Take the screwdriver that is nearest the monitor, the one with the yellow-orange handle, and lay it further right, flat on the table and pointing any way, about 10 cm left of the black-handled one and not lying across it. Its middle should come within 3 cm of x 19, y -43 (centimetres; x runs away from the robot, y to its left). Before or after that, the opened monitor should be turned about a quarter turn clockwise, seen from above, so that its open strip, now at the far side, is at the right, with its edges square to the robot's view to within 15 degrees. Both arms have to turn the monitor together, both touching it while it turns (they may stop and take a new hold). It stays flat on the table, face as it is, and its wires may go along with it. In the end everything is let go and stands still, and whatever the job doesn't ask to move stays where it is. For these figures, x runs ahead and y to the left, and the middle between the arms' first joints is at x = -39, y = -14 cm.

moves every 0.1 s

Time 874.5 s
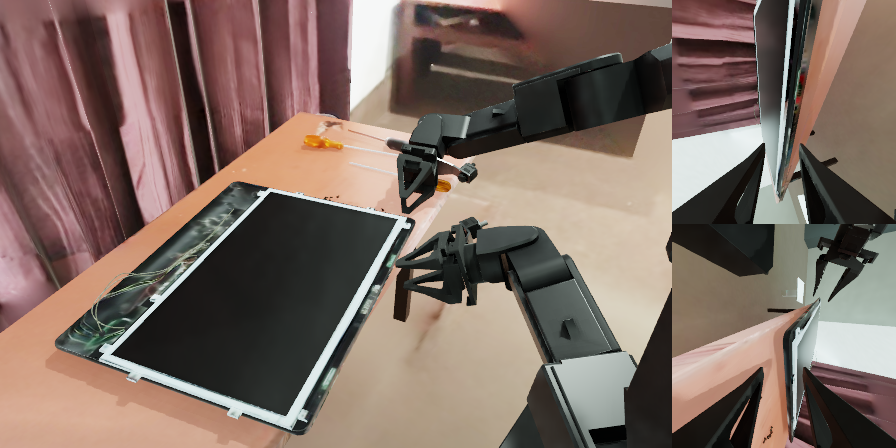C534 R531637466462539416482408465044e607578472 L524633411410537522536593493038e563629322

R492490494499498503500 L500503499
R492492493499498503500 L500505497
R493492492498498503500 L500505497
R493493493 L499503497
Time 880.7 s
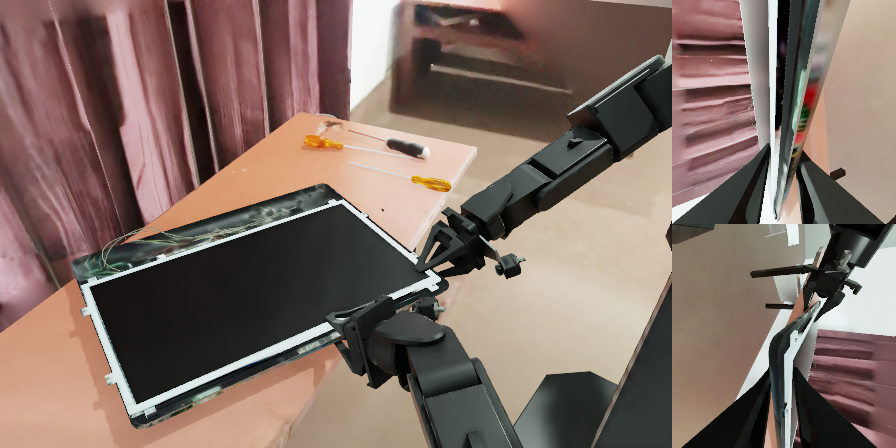C534 R532639418422538450468407480024e628581474 L498640391436537567524593472027e528612282

R502498500 L506499501
R502499500 L505499500
L505499501
L503499501
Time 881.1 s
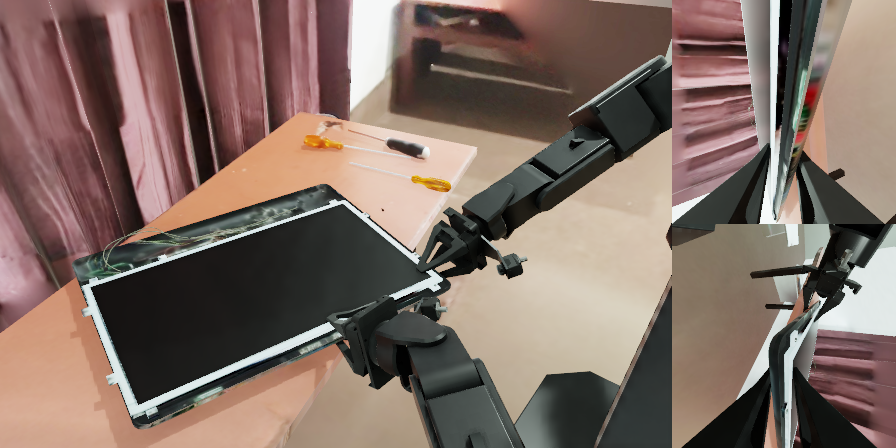C534 R533639418422538450468407481024e628582474 L499640391436537567525593473027e529612281

L503499501
L503499501
L503500501
L502500502
L501499501
L501499501
L502500501
L502499502
L501499501
hold
R500500501501501500515 L500500501
R500500502501501500515 L500500500
R507497505500500500513
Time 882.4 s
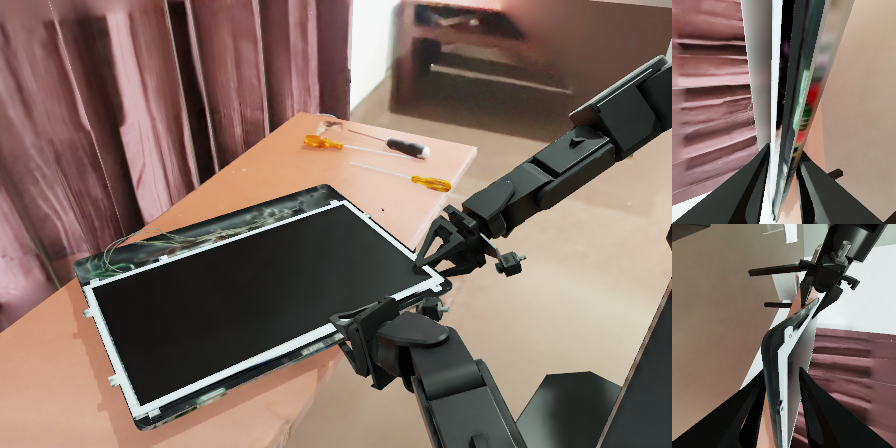C534 R532638419421537451468407481037e630581475 L500640391436537567526593473028e530613281

R516499506 L498499500
R522496524501499499500 L498498501
R523493535500497499500 L498498501
R501496549501496499500 L498498501
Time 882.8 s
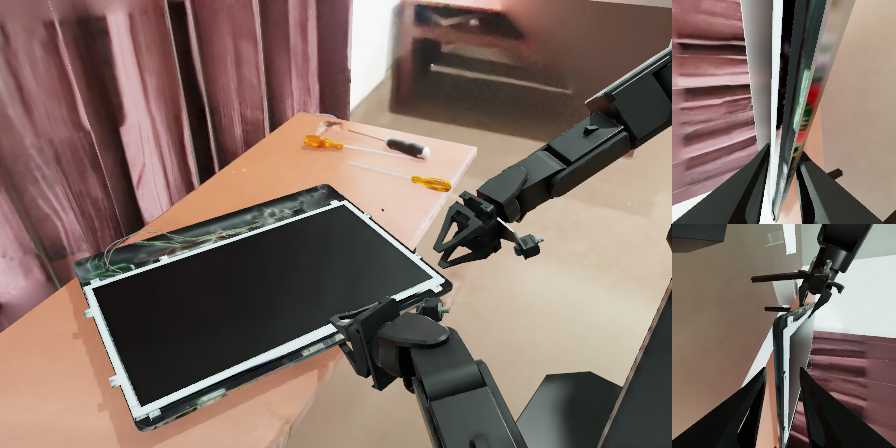C534 R541635426424536445470407481037e635576477 L500640391436538567526593473028e530613281

R475499557502496499500 L498498501
R462502557503498500500 L498499500
R465503548502498500500 L498499500
R475506539502498498500 L498499500
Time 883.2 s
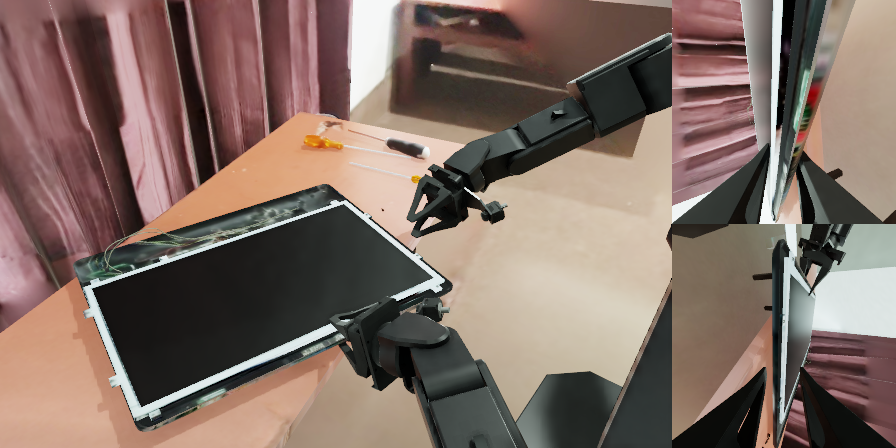C534 R531634444429536440472407477037e629573478 L500640391436538567526593473028e530613281

R478506535502500498500
R484503524e487504497
R488503515501501500500e491505497
R491506504
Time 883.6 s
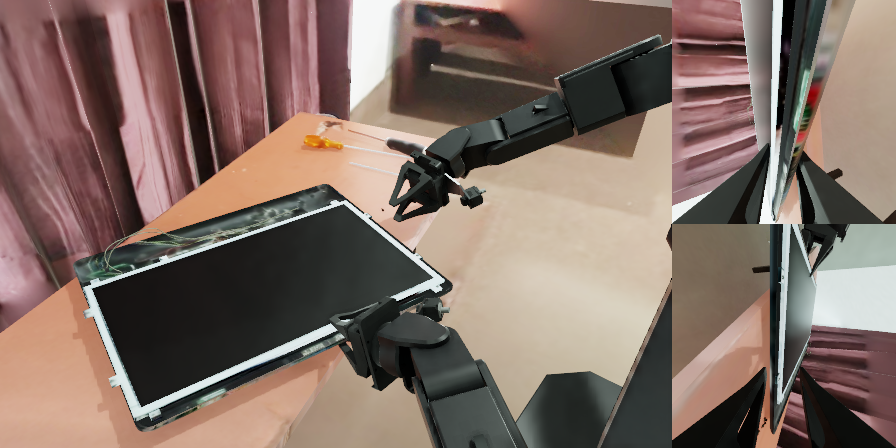C534 R525633453428536440473407476037e624573478 L500640391436538567526593473028e530613281

R493513495
R491514489
R491515487
R491516487
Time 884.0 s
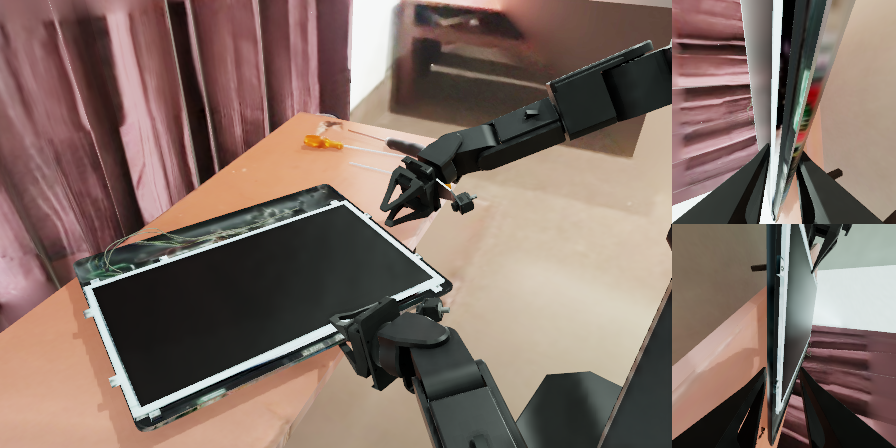C534 R521634450428535440473406476037e621575477 L500640391436538567526593473028e530613281

R491515487
R492514487
R493513488
R494511487
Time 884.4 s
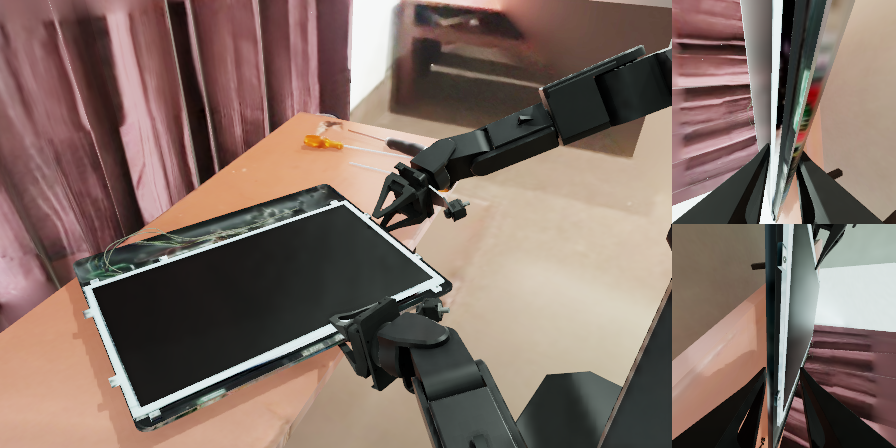C534 R518636449428536441472407476037e618577476 L500640391436538567526593473028e530613281

R494509486
R497508489
R499507492
R500506493
R500506492
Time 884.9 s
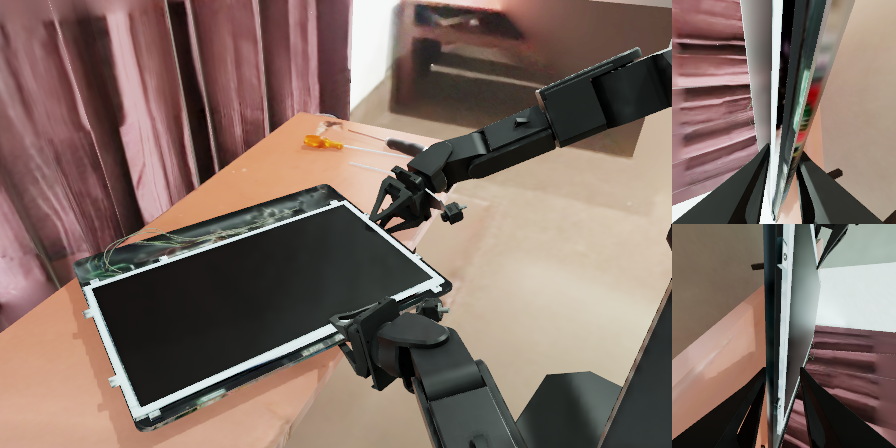C534 R516637447428537441472407476038e616578475 L500640391436538567526593473028e530613281

R500506492
R501506494
R502504498
R502503500
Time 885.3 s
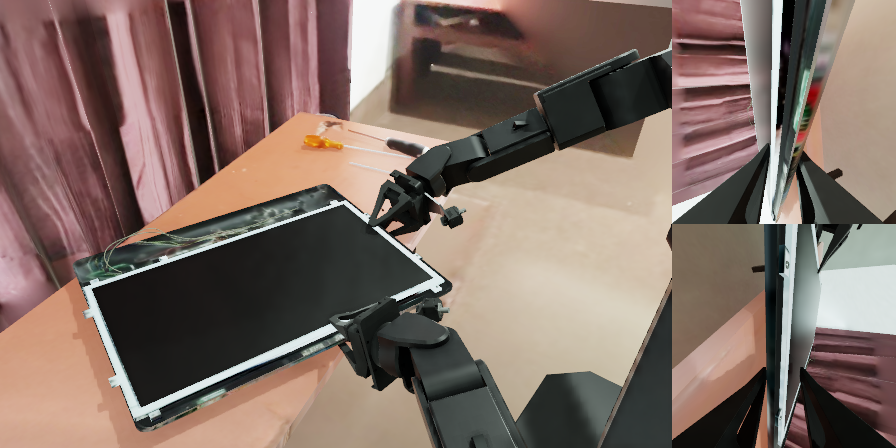C534 R516638445429537440472407476038e615578475 L500640391436538567526593473028e530613281

R501502501
R501502501
hold
R503501498499499499470 L495496501500501501490
R504501495499499499470 L490492502501501502490
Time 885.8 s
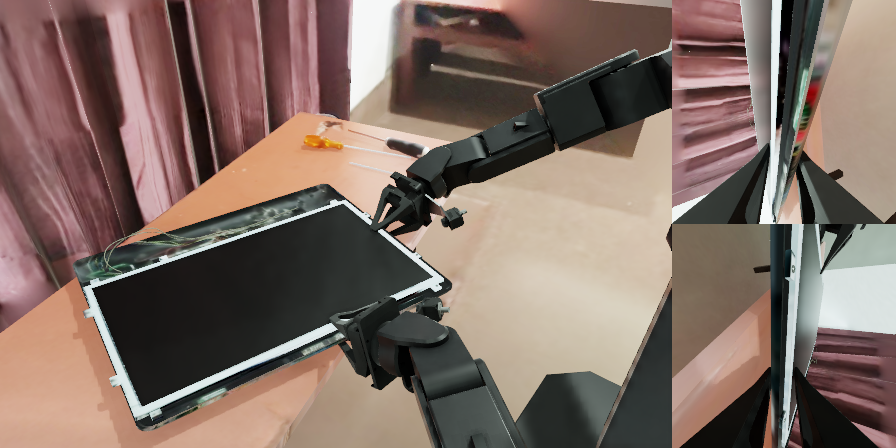C534 R517639446429538441471407476025e616578475 L500640391437538568526593472028e529612281

R506500490499500500483 L485487501502501503490
R509500483498499500485 L479483499503501504490
R512499474497499500485 L475480498504502505490
R515499468497500499485 L471476497505502505490
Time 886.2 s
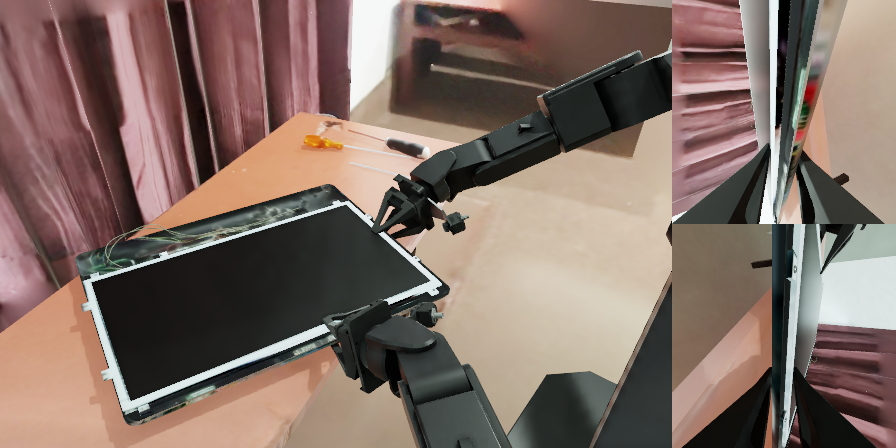C534 R517639444426537445470407478024e618579475 L497640390441538572523593470028e526609279

R516499462497501499490 L471476495505504505490
R517498457496501500490 L470476495505505505490
R517497453496502500490 L469476495505506505490
R517496450496503500490 L469476496505507504490
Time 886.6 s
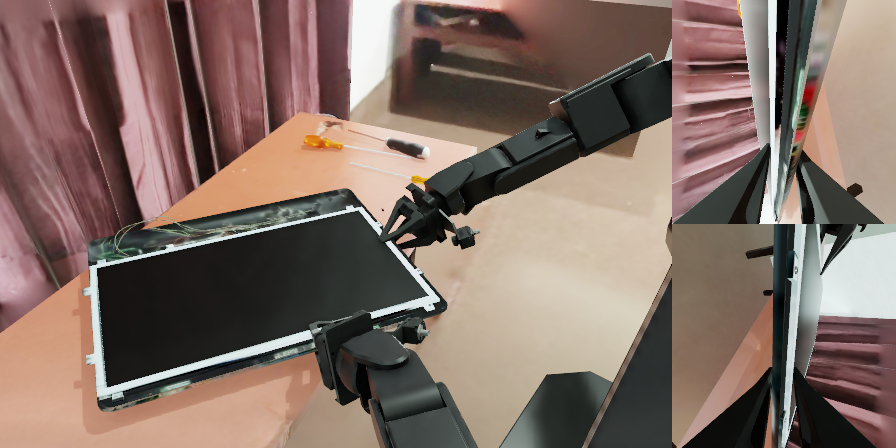C534 R520639437419537455467407482024e623581474 L492640387451537579518593467027e520603274

R517496448496503500490 L469476496505507504490
R516496448496502500490 L468476497505507504490
R514495447495502500490 L468475499506507504490
R513493446495502500490 L468474500506507505490
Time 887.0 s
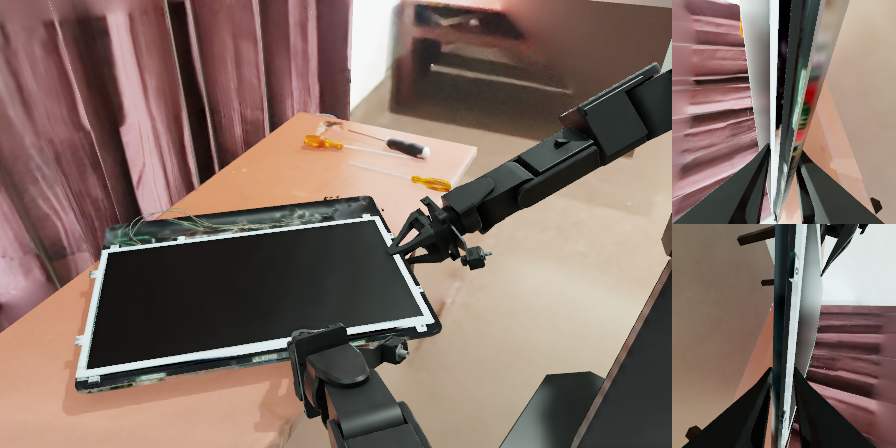C534 R523639428413538468465407487024e626585473 L487640383464538585514592464027e515595270

R511493444495502500490 L468474501506507505490
R509492442494502501490 L468474502506507504490
R507491442494501501490 L469473504506508504490
R507491442494501501490 L470473506507508504490
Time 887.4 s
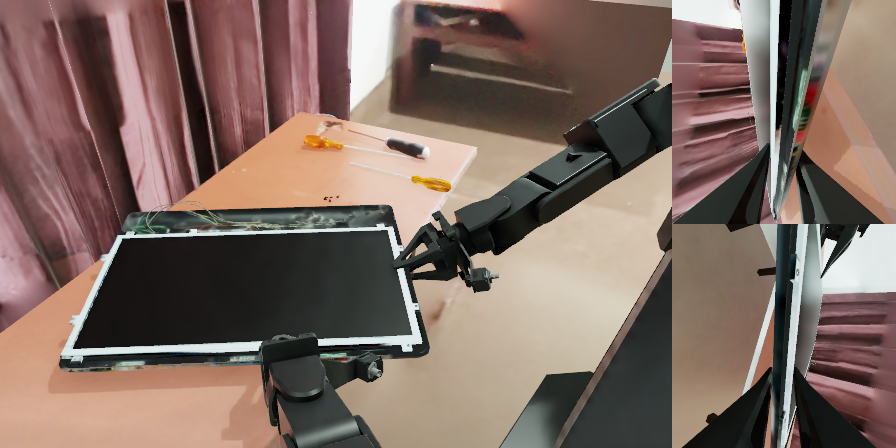C534 R523639419409538481463407493024e626590469 L481639381478538590508592463027e510590269

R505490441494502501490e495527479 L471474508507508504490
R504490441494502501490e493529476 L473474509507508504490
R502489441493502501490 L473473511507508504490
R501488442494502502490 L475473513507509503490
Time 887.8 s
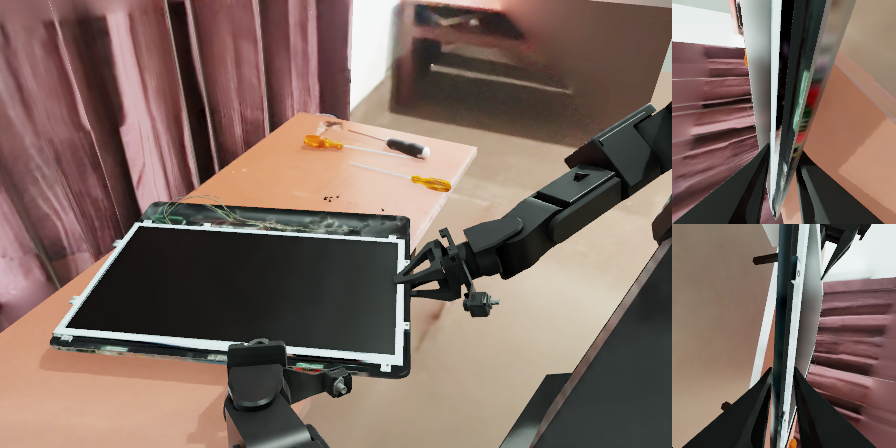C534 R523639410408538495462407498024e624599462 L474639380492538592503592462027e506587271

R499488443494502502490 L476473515508510503490
R498489443493502501490 L478474516508510504490
R496488445494502501490 L479475519508510504490
R495488448494503502490 L481476523508510503490
